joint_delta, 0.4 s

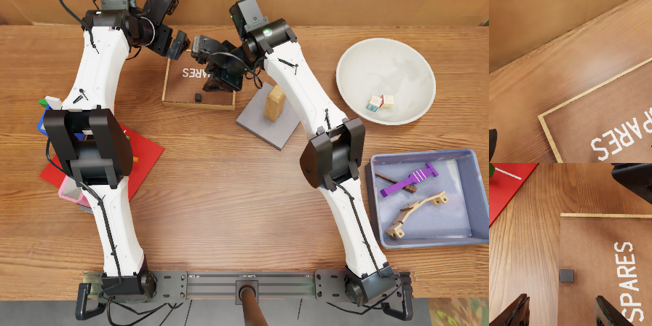R joints 26 152 151 -64 -38 -50, 482 105 143, 4 70 -71, 100 -7 -1, 44. L joints 2 137 127 -43 20 26, 607 207 153, 56 -34 -75, -52 -85 0, 97. Camera 55 23 816, 30 -1 -95, 0 -100 1

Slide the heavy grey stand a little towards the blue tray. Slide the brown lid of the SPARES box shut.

R501500501499501502501 L500500497502500500501
